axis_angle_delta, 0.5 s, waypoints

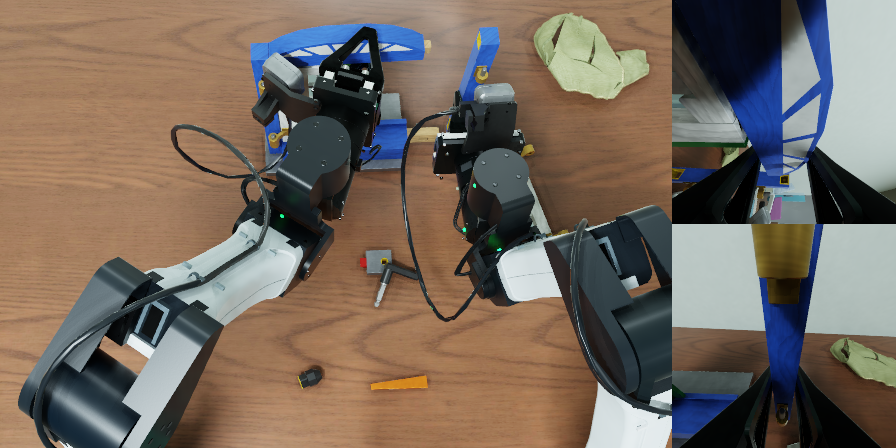R 483 -130 127, 99 5 -14, 5 -100 0, 20. L 473 4 251, 96 -29 1, -1 0 100, 43. Camera 34 36 901, 34 0 -94, 0 -100 0

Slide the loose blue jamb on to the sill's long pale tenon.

right position: -0.2 0.2 -1.4; rotation: -0.17 0.98 0.01 1.9; gripper: 0.0
left rotation: -0.80 0.01 -0.60 0.1; gripper: 0.0
